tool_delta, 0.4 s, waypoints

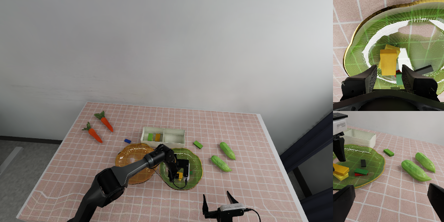R 245 770 204, -4 30 95, 98 -17 10, 100. L 81 850 336, 31 95 -4, 15 0 99, 44. Camera 903, 2 73 68, 100 -3 0

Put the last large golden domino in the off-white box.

R500500500500500500500 L507500516501501500501
